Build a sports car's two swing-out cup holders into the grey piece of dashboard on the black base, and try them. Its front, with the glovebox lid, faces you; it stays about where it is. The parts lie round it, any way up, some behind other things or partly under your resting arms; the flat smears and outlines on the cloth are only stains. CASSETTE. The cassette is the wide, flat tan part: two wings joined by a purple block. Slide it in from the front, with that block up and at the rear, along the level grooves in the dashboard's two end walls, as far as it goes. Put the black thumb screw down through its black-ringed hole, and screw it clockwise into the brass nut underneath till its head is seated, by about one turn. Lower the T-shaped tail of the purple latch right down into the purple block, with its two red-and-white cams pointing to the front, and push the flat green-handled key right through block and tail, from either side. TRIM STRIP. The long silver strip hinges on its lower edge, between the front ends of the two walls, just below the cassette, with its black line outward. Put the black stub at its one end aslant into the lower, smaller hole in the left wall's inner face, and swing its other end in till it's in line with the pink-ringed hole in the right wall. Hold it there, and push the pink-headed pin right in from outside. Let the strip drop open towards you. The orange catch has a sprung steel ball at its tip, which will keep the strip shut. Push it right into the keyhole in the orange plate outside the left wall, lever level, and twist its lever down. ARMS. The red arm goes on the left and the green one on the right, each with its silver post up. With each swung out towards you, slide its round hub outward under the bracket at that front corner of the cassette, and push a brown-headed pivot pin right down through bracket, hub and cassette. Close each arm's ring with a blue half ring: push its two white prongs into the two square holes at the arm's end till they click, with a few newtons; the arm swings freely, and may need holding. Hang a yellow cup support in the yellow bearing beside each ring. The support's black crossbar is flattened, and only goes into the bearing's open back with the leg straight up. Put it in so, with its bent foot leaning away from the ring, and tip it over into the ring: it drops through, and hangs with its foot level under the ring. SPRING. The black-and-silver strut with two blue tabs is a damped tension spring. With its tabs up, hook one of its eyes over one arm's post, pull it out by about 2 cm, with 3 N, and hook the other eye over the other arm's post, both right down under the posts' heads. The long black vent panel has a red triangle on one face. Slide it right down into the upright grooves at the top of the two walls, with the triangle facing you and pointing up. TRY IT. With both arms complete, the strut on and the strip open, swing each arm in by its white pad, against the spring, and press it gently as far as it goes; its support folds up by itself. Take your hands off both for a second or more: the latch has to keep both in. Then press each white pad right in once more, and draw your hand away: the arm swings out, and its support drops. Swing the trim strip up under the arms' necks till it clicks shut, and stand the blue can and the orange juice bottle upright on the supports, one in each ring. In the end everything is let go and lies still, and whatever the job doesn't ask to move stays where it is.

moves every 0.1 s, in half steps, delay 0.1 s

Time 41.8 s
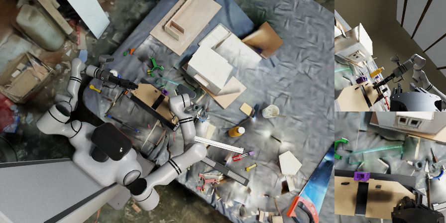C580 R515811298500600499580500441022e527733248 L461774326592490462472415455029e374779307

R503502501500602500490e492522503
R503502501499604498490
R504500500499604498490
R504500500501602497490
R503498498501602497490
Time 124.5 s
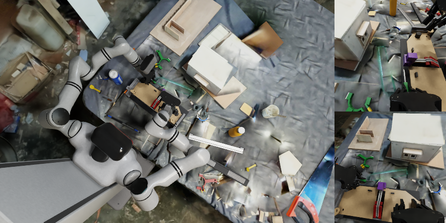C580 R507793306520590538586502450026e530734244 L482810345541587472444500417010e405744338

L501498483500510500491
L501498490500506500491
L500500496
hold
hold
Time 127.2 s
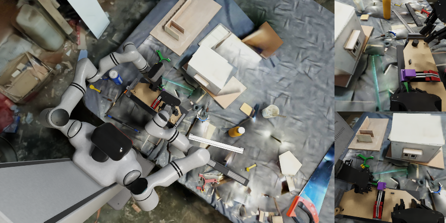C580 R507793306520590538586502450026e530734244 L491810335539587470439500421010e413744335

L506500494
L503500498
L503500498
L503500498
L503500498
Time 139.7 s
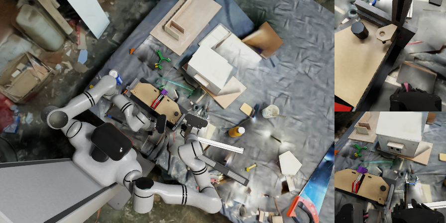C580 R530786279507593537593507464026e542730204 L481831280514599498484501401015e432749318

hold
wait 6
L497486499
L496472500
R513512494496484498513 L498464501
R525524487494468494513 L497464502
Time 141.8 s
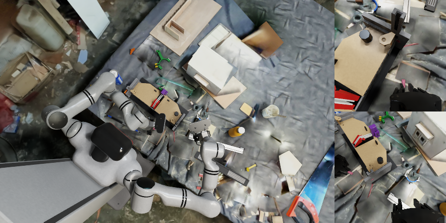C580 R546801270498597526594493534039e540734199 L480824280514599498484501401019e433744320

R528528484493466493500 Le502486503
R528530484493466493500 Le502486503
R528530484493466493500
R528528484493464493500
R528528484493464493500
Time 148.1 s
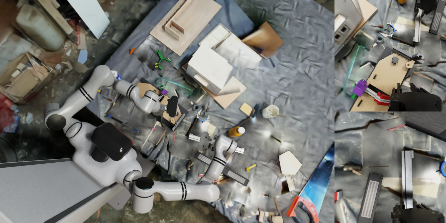C580 R567827259502600505527495596027e540740209 L495799297513599498485500401032e437724321

R501496502 L532444534
R477476505500506512490 L518468517504534500500
R455454507500512526490 L506490501509570499500
R463456509500510522490 L498500497507556500500
R465458508500510522490 L498502501509554499500e500512500
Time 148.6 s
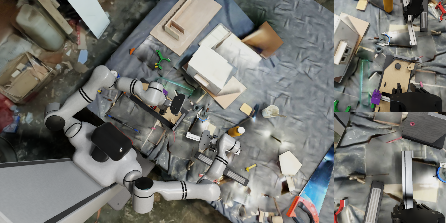C580 R561822259491600505532498595027e540738211 L500791302514599498456504410032e439718319

R453452509500514526490 L500500500511572498500e500512500
R463458509501510521490 L499502498507554500500
R462458508501510523490 L497502499507554500500
R452450507499514529490 L498502501509574499500
R460456511500510522490 L500502500507556500500
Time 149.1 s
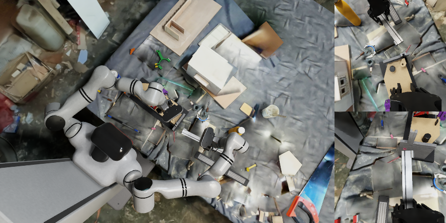C580 R551812260471595505541508591027e541734215 L499791302513599498413511451032e439719319

R460456509500510522490 L500500500509552499500
R452450507499514529490 L500500500511572498500
R460458509501510523490 L500500500506556498500
R462458510500510522490 L499500503506554498500
R450450511499512529490 L498502501511572498500
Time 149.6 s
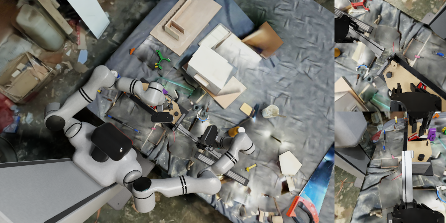C580 R539800261450586508548520585027e541732220 L499791302514599498402514513032e439719319

R458458508501510523490 L498502501509554499500
R458458508501510523490 L500500500507554500500
R450450508501512528490 L500500500509572499500e502510496
R459460507501510523490 L500500500509556499500e503510498
R460460504501510523490 L490492492496526490500
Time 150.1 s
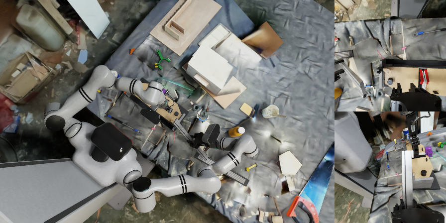C580 R529790263435575513551530580027e540731221 L500790302514599498423512563032e438720320

R449450506499514529490 L485478484485514481500
R460460504501508523490 L487480494486506485500
R460462504500508526490e501502480 L486480493485508484500
R449450509500514533490e502510470 L481472481481512474500
R471464507501510521490 L484482494488506484500
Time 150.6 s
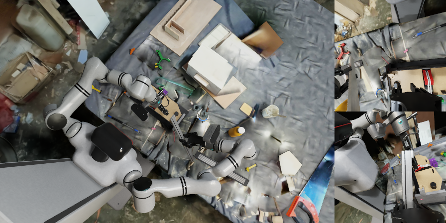C580 R517780264421557520551544574027e540734217 L496785297528595485436530571032e429724329

R475474506501510521490 L485484495487506487500
R465466513498514530490 L485472481482514476500
R463466517501516535490 L478470483478514474500
R467472519502516537490 L476470485478512474500
R472480520500516538490 L478468483478512474500
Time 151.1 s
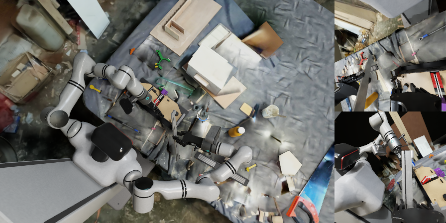C580 R509772267412537530547558567027e539740212 L492778293543584467453552571032e413733338

R476482522499516539490e489532486 L479468482477512475500
R477484524500518538490e487534480 L478470481477512475500
R480482525499520536490 L475470480478512476500
R480484520499518536490 L477468479477514475500
R481482522500516538490 L479466478478514474500e461564475
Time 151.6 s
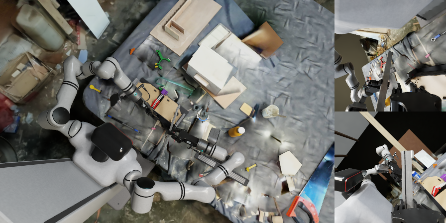C580 R503769273411508544535573559027e535750207 L486769287555563446477574563032e398746339

R481482522500516538490 L477468479477512475500
R479482523500518538490 L476468477477514475500
R481484522500518538490 L487482487484508486500
R483484522500518538490 L497496495493500497500
R485482521501516535490
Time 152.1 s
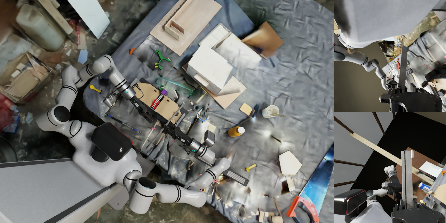C580 R498766279420481557518583553027e527763200 L482762283559543432498586552032e391758333

R488484515499514529490
R490486511501512523490
R494492506501508513490
R495492508500506512490
R495490508501506516490
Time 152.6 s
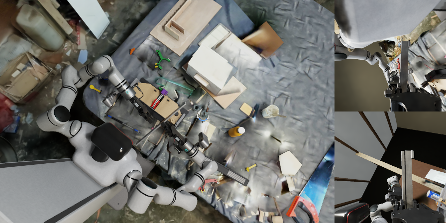C580 R495764282432466565507586551027e518771194 L482762283559542432498586552032e391758333

R494490509500508519490
R492488510500508519490
R494490506501506513490
R498494501502502506490
R502494499
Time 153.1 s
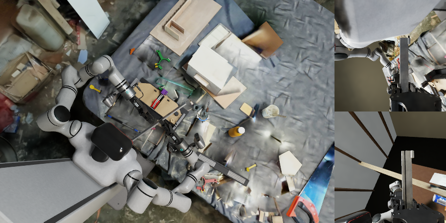C580 R493763284440459569499586550027e512774191 L482762283559542432498586552032e391758333

R503494501
R502494499
R502494499
R502494499
R502494499
R502494499
R502496499
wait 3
L506504491
L512508485501500502500
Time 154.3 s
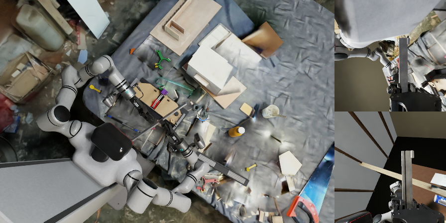C580 R494762284441458569498586551027e511774191 L482762283560542432498586551032e391758333

L511510484
L508506490
L506506491
L507506488
L509506487
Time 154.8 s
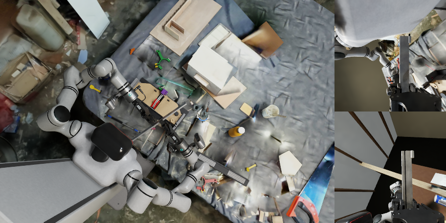C580 R493762284441458569498586551027e511774192 L485764280560543432497586552032e393759332

L507506488
L506506491
L505504492
L501502494501502502467
L499502498501502502467
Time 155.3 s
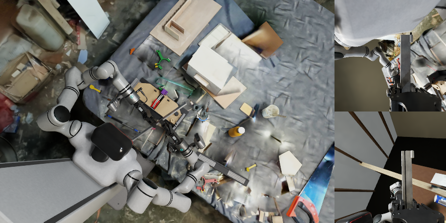C580 R494762284441458569498586551027e511774192 L486765278559543432497585552030e394760332

L499502498500500500474
L499502498500500500474
L499502498500502500474
hold
hold
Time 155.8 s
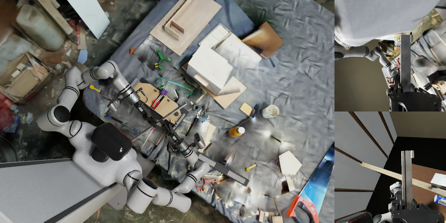C580 R494762284441458569498586551027e512774192 L486765278559543432497586552027e394760332

hold
hold
R500500500500500500514
R500500500500500500508
R498500501500500500505
hold
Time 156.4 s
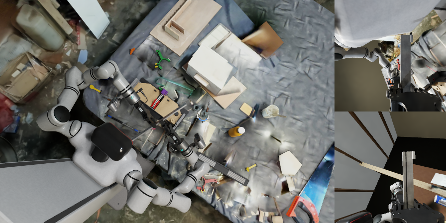C580 R494762284441458569498586551035e512774191 L486766278558544432497585552027e395760332

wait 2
R515512483
R531522466499500498500
R542520469490502485500 L493516507513510501490
R544514476480502472500 L484532512525520503490
R548516479477502467500 L481540515529524505490
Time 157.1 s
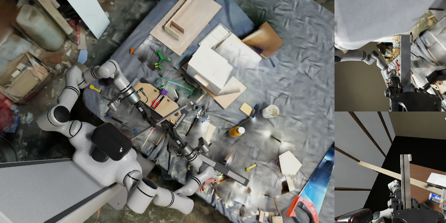C580 R500765279438465570504588547034e515771190 L485768279555547432500582557027e396758333

R548518479476500466500 L481540515529526505490
R545516478475500464500 L481540515529526505490
R545514478475502464500 L481542515531526504490
R547516477476502466500 L482542516531524504490
R549518476476502466500 L480542517532524506490
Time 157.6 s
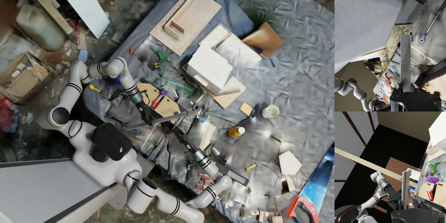C580 R511769274434500575531591528034e525755181 L481778282538567436514564575027e404749336

R547516477476500466500 L480542517532524506490
R547514477476500466500 L481540519531526504490
R548514479475500464500 L481540519531526504490
R550514478476500463500 L481540519531524504490
R529506486486500478500e506472494 L483540518531524504490
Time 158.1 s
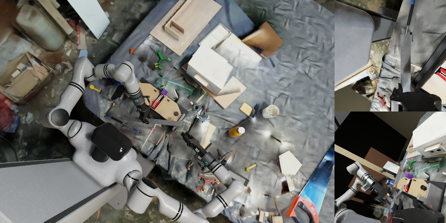C580 R523773268439535571557582509034e531740177 L476788286522584450531542585027e412742336

R511502495496502493500e499498498 L483540518529524505490
R499504498 L483540518529526505490
R499504498 L481540519531526504490
L481540519531526504490
L481540519531526504490e525504484
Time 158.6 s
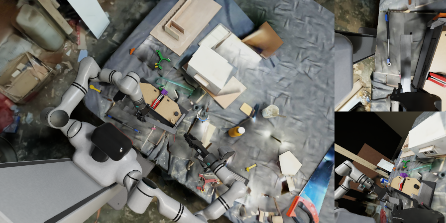C580 R525773267442542570562578505034e532737176 L471799291510595470550521584027e418739334

L491536527524520501490e517508486
L499532529515514502490
L502522525511506502490
L504514521
L507512522
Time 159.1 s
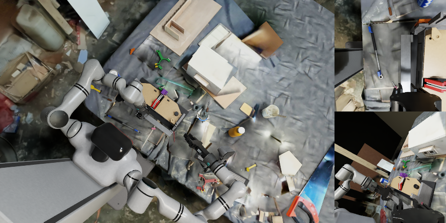C580 R525773267442542570562578505034e532737176 L470806296505599485561509578027e422739332

L505512523
L503510519
L503508519
L503508519
L502508518
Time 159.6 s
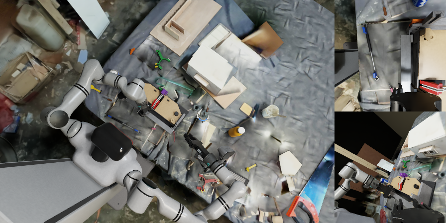C580 R525773267442542570562578505034e532737176 L472808300505599485562509578027e421739332

L502508518
L500506512
L498504508
L497502507
L496502505
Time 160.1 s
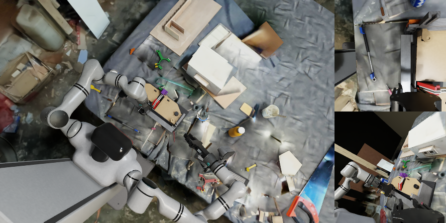C580 R525773267442542570562578505034e531737176 L473809302505599485562509578027e421740332

L496502505
L496502505
L497502507
L499502506
L498502504
L498502504
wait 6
R481522500494500502500
R461544501489502502500
R451556501487504501500
R467538500491502501500
R467538500491502501500
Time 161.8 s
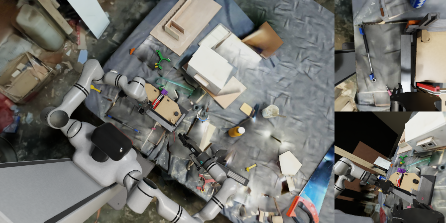C580 R518781267443546568562578499034e529738173 L473809302505599485561508578027e421740332

R459548503487504501500
R450554499487504501500
R468536502491502501500
R467538500491502501500
R459546503488504500500
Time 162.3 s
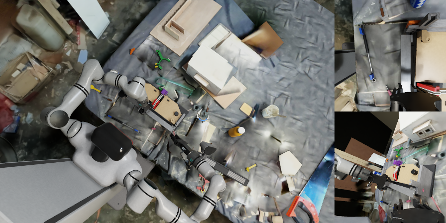C580 R508792268444552565561578490034e526740170 L473809302505599486561508578027e421740332

R448554500487502501500
R468536502491502501500
R468536506494502502500
R461546513491502501500
R452548514491502501500
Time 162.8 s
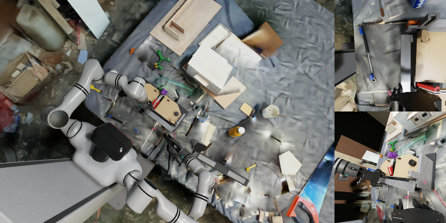C580 R498803269446557561560578481034e525743170 L473809302505599486561508578027e421740332

R470530512e496524509
R476522515e496528512
R478522521
R476520522498498501500
R483516518
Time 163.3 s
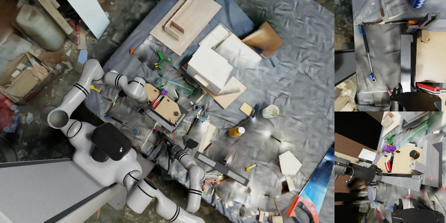C580 R491811272446559560560577478034e524749173 L473809302505599486561508578027e421740332

R488514515
R490512511
R491510508
R491510508
R491510508
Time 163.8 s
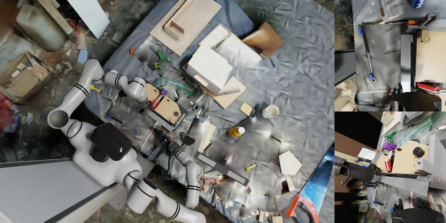C580 R488814276446559559560577478034e525752176 L473809302505599486561508578027e421740332

R492510510
R496508505
R498504501
hold
hold
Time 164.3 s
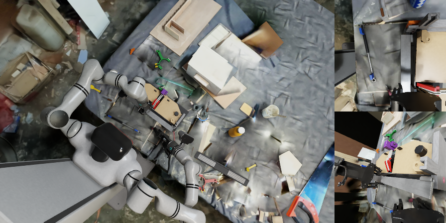C580 R486816277446559559560577478034e525753177 L473809302505599486561508578027e421740332

hold
L502504506
L502506511
L501508513
L501506509
L495504508
L492502510
